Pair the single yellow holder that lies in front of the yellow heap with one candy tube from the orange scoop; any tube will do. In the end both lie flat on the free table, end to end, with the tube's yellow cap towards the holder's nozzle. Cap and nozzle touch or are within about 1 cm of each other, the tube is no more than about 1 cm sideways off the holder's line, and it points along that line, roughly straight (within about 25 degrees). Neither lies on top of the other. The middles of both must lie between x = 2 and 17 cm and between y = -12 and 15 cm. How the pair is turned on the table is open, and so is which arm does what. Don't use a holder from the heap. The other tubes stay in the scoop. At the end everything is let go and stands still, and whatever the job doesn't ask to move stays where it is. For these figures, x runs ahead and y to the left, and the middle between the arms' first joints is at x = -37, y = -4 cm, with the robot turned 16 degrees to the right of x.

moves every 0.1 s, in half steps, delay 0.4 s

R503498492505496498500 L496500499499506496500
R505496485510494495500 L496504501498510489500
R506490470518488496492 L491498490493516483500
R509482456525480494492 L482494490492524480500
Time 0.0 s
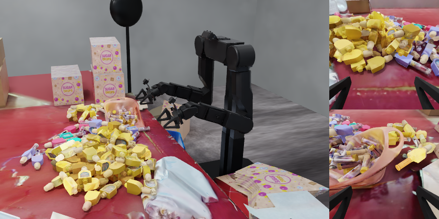C520 R462675759414541470467499594099e568682808 L497669653411534470468500595099e611681677

R504466453527478497490 L481494487491526478500
R504464457529478497494 L481500489491526476500
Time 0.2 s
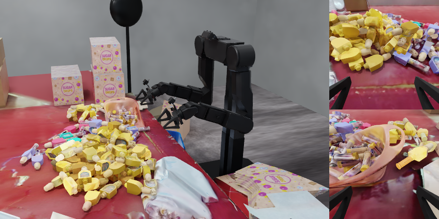C520 R463677759415544470466498594099e568682808 L497670653412538472470501596099e611681676

R508468454529478495491 L480500491491526476500
R506470453529478497494 L482502490492526474500
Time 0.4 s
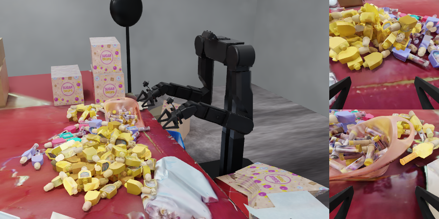C520 R465678755419551470461493592093e566682808 L496671653413544478478504597099e610680670

R504470453527478497490 L481502487492524474500
R505474455529478495493 L481504487490524475500
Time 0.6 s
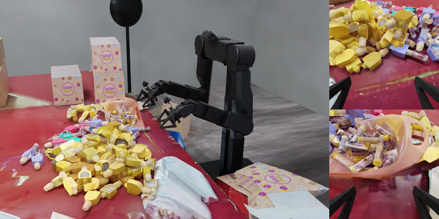C520 R466677751424557469454486588086e560681808 L495670652415551486488508599099e607677662

R502480456529478495490 L481504489491526476500
R502486456530480493494 L483506488492526474500
